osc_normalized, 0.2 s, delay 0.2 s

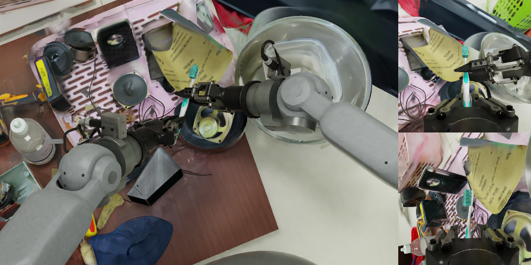R 550 -116 131, 49 59 -64, -31 -56 -76, 35. L 509 -92 131, 32 -65 -69, -55 -72 42, 12. Camera 146 8 1365, 25 -10 -96, -36 -93 0

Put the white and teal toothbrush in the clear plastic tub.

[0.001, -0.002, -0.002, 0.001, 0.000, -0.003, 0.67, 0.000, 0.000, 0.000, 0.000, 0.000, 0.000, 0.90]
